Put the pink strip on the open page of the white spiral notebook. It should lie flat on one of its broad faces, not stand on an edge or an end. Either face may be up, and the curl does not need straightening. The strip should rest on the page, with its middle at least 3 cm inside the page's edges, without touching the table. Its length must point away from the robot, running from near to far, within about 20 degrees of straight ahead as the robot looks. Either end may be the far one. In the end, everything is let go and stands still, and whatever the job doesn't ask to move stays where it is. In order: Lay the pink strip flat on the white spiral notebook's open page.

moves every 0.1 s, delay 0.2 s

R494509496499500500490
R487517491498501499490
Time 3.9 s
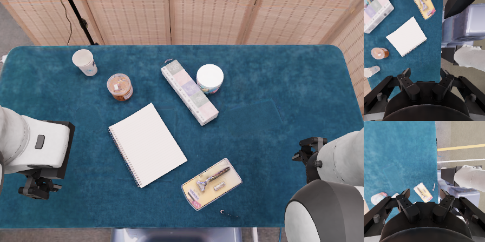C571 R563634263500600499491499400085e554548145 L434633269500600497496497400085e429548153

R480529486496501499484
R473538482496502499490
R471540482496502499493
R471543483496503499490
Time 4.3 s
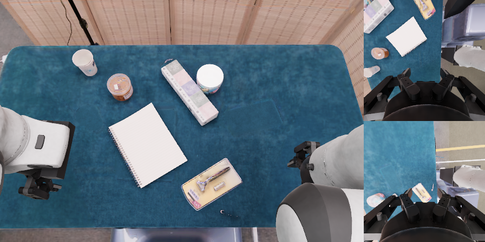C571 R560638260502600496491496400065e554548145 L434633269500600497496497400085e429548153

R471544483496503499490
R473543485496503499493
R473545485496503499491
R474546485495503500491
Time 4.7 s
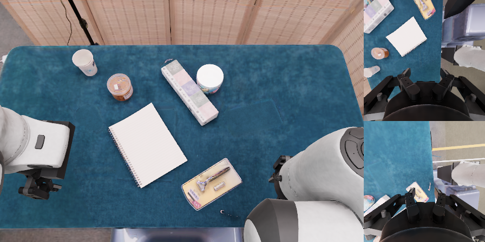C571 R552649255504600491490492401055e554548147 L434633269500600497496497400085e429548153

R475545486495503500494
R477547487495503499490
R477549488495503499490
R478548488495503499493
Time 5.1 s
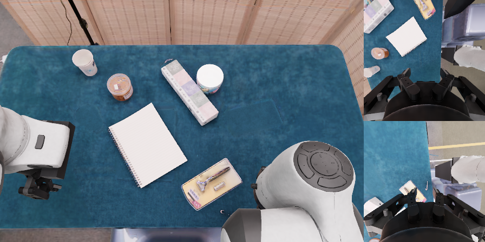C571 R547661251505599487488488402043e554545152 L434633269500600497496497400085e429548153

R479551488494503499490
R482550489494503499490
R484547491495503499493
R486539493495503500500
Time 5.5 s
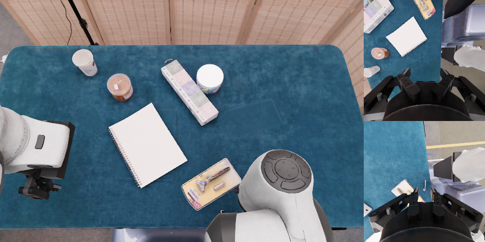C571 R543672248506598484486485402029e553543161 L434633269500600497496497400085e429548153

R488534494496503500500
R489529496497502500500
R490525497497502500500
R492522497497502500500
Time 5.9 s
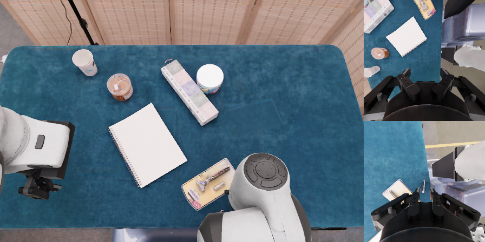C571 R540682246507598480484481403026e552540173 L434633269500600497496497400085e429548153

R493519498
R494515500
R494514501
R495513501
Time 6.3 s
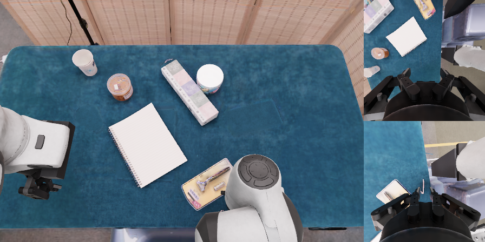C571 R539687245507597478484479404026e551540180 L434633269500600497496497400085e429548153

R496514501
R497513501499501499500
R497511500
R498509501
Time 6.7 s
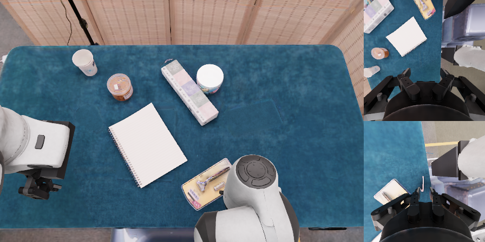C571 R538689245507597478483479404026e551540184 L434633269500600497496497400085e429548153

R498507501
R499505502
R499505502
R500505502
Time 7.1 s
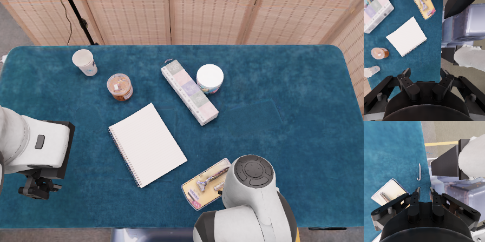C571 R538691245506597477483478404026e551540186 L434633269500600497496497400085e429548153

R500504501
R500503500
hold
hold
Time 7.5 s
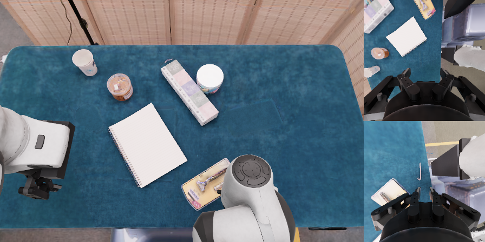C571 R538692245507597477482478404026e550540187 L434633269500600497496497400085e429548153

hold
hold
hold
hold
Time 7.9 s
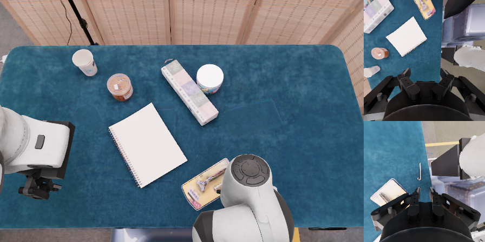C571 R538692245507597476482478404026e550540188 L434633269500600497496497400085e429548153

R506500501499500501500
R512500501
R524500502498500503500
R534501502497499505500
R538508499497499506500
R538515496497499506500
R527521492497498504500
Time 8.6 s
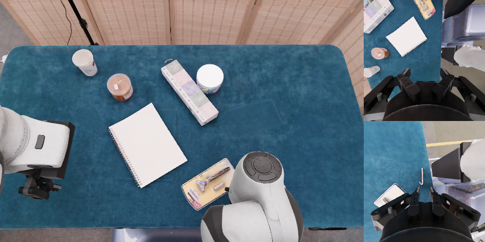C571 R544692246505597476481477404026e551540189 L434633269500600497496497400085e429548153

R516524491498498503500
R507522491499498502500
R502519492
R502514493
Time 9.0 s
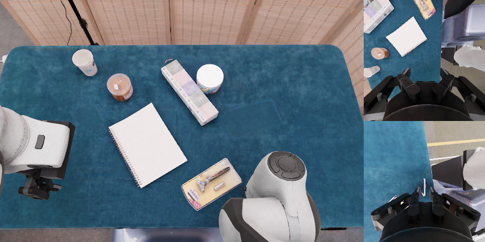C571 R552698245502597474482475405026e554541196 L434633269500600497496497400085e429548153

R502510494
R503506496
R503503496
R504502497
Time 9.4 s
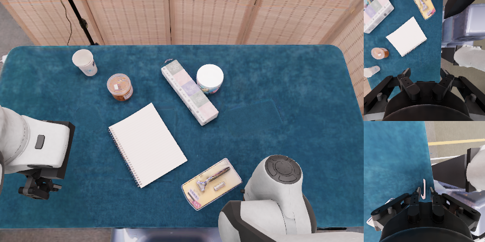C571 R552701244502596474483474405026e554541200 L434633269500600497496497400085e429548153

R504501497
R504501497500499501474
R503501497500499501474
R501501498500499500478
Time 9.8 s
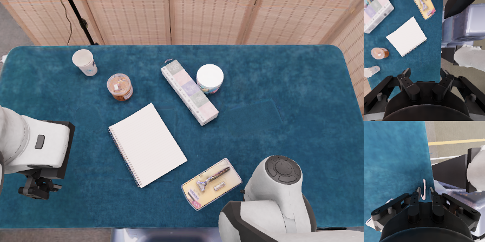C571 R552701244502596474483474405023e554541201 L434633269500600497496497400085e429548153

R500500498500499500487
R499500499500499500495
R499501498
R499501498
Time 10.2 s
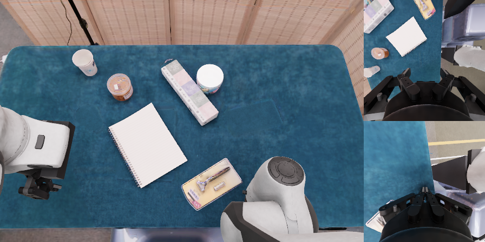C571 R553701244502597474483475405002e555541200 L434633269500600497496497400085e429548153

R498501498
R498501498
R498501498
R498501498
R498501498
R498495498
R498489498
R498476498
R498463498
R498457498
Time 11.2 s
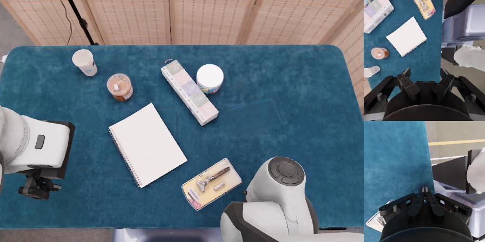C571 R553700244502597474484475405002e554541198 L434633269500600497496497400085e429548153

R497455499
R495466498
R493477496
R492487495
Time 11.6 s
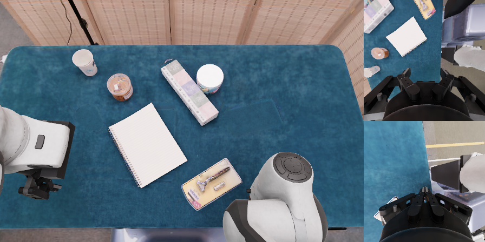C571 R554692245503597474484475405002e554540189 L434633269500600497496497400085e429548153

R492492493
R492494493498501502499
R492494494498501502499
R494494496
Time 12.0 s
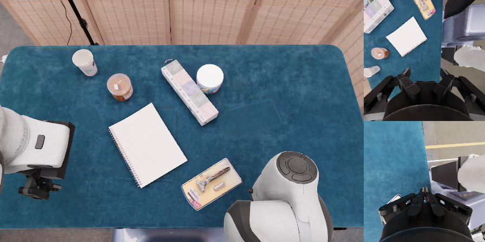C571 R554689245503597475484476404002e553539183 L434633269500600497496497400085e429548153

R496495498
R498497499
hold
hold
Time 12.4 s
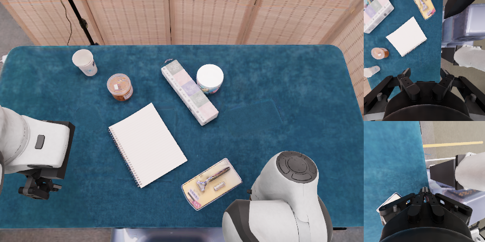C571 R552687244502596474484474405002e553539181 L434633269500600497496497400085e429548153

hold
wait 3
R497494503500496502499
R494488506500493504499
R486478512501487507499
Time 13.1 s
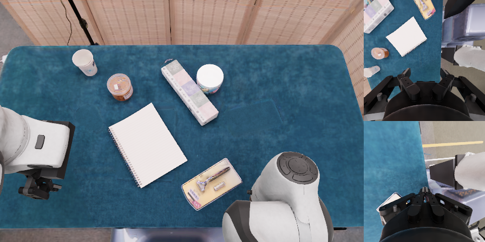C571 R552687243502596474484474405002e553539180 L434633269500600497496497400085e429548153

R479469517502482510499
R473466522503479511499
R469467525504478512499
R467471526505477512499
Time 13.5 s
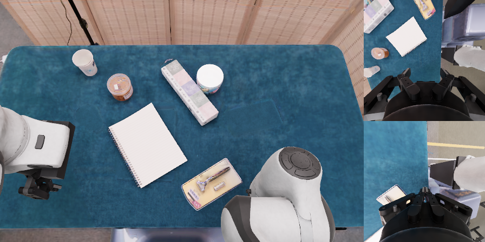C571 R547681246497597474502474403002e554540176 L434633269500600497496497400085e429548153

R466476526505477512499
R465480527506477512499
R464484528506477512499
R463487529506478512499
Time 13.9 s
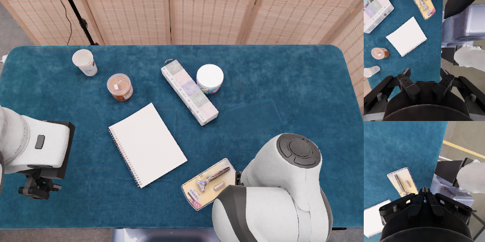C571 R538674253491597479524481405002e556540173 L434633269500600497496497400085e429548153

R463491530507478511499
R462495532507478511499
R462499534509478511499
R462503536510479511499
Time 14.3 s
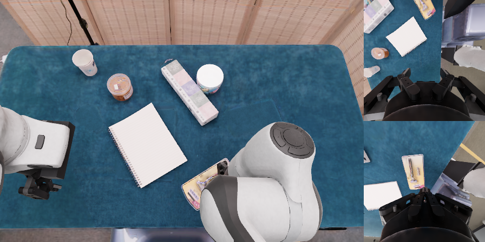C571 R527669259483597482548492412002e557540174 L434633269500600497496497400085e429548153

R462506537511479511499
R463508538512480510499
R462510538512480510499
R462512538513480510499
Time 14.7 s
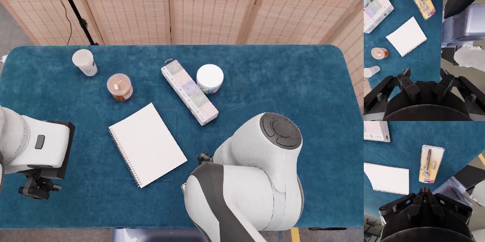C571 R514668267473595488568510427002e556539181 L434633269500600497496497400085e429548153

R462514538514480510499
R463516539515481510499
R463518539515482509499
R464521538516482509499
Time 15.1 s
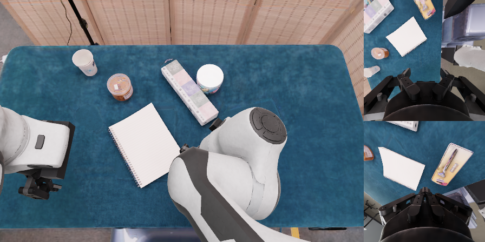C571 R502669275463593494578528445002e553540190 L434633269500600497496497400085e429548153

R464523538516482509499
R464526538517483509499
R465528538518483509499
R465531537519484508499
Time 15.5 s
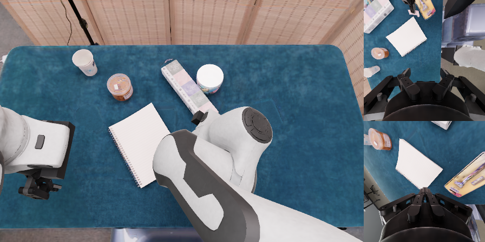C571 R492672282453588499582543463002e548541198 L434633269500600497496497400085e429548153

R465533535519485508499
R467537534520485508499
R468540533520486508499
R472545532515490505499
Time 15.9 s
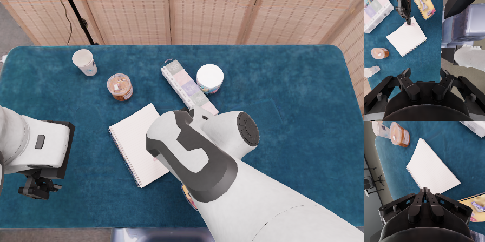C571 R482678289442581506580558485002e542545209 L434633269500600497496497400085e429548153

R476549531510494502499
R481547527505497500499
R484544524
R489536520
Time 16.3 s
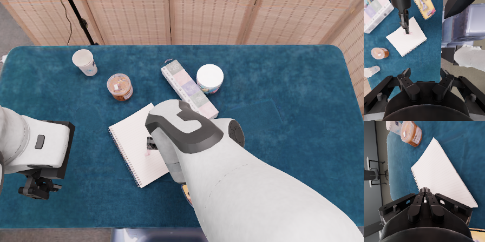C571 R474687295435576511576565503002e536552220 L434633269500600497496497400085e429548153

R493529516
R496522513
R498516511
R499512510
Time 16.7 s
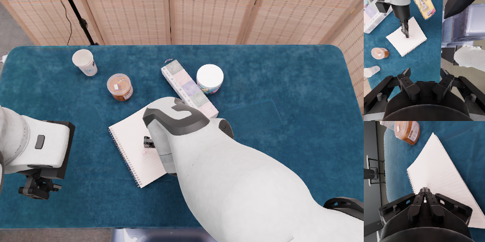C571 R470696298435575511576565505002e532558228 L434633269500600497496497400085e429548153

R500509509
R500508508
R500507507
R501506507500502499514
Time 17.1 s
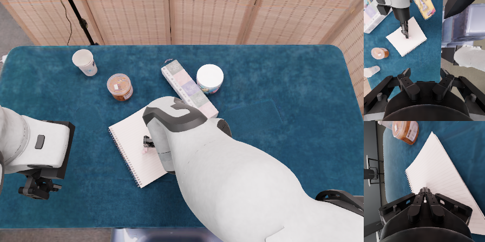C571 R470698299435575511576565505002e531559229 L434633269500600497496497400085e429548153

R501505506500501499509
R504503504500501500508
R506501503
R511497502
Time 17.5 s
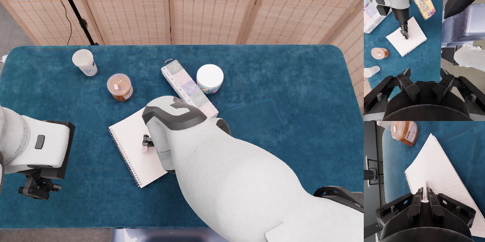C571 R470699300436576512576564504011e531560230 L434633269500600497496497400085e429548153

R514494501
R520482500500500500512
R525471498500499500512
R530456495499499500527
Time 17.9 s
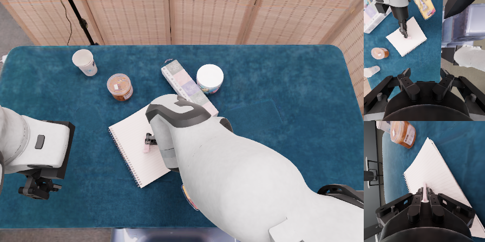C571 R473699302436576513576564503015e533559230 L434633269500600497496497400085e429548153

R533445492498499500519
R530443489498499501536
R526445486497499501528
R518462483497499501520
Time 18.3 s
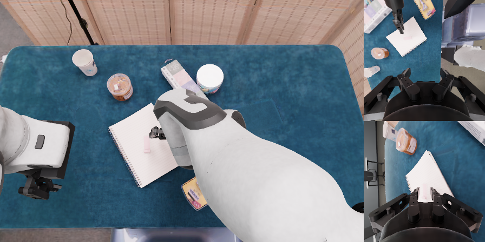C571 R481688305437576515577563505040e537554225 L434633269500600497496497400085e429548153

R511478483496499501512
R506490483496499501500
R504497485495499501500
R504499487496499500500
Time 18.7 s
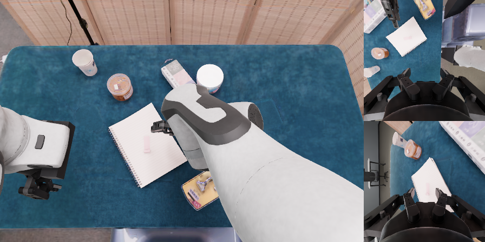C571 R484678304436575516577564506060e541549217 L434633269500600497496497400085e429548153

R503498489496499500500
R503497491497499500500
R503496494
R502496497
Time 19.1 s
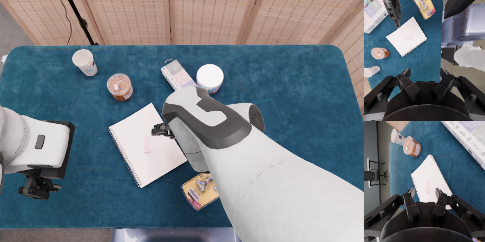C571 R484679302436576513577564504060e542548217 L434633269500600497496497400085e429548153

R501498499
hold
hold
R499502501
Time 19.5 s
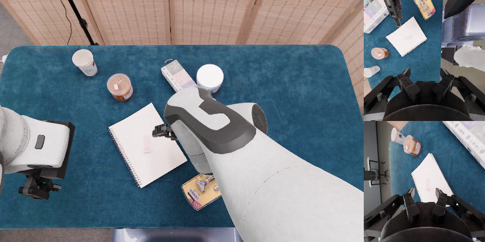C571 R485678301436576512577564504060e542548215 L434633269500600497496497400085e429548153

R499502501
R499501501
R499501501
R499502501
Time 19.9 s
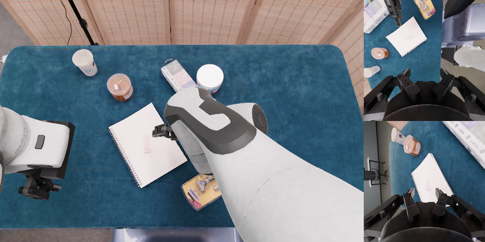C571 R485678300436576512577564504060e542547215 L434633269500600497496497400085e429548153

R499501501
R499501501
R499501501
R499501501
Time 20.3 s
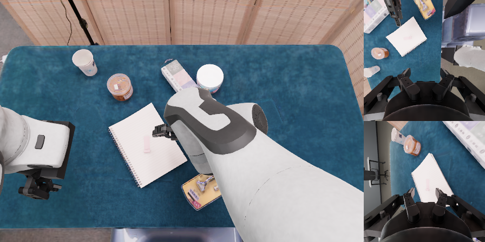C571 R485678300436576512577564504060e542547215 L434633269500600497496497400085e429548153

R499501501
R499501501
R499501501
R499501501
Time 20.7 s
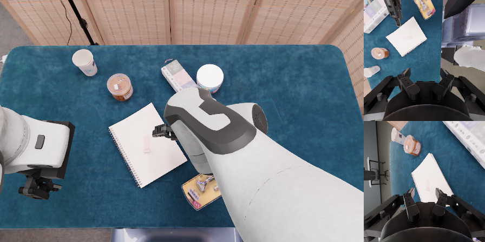C571 R485678300436576512577564504060e542547215 L434633269500600497496497400085e429548153

R499501501
done
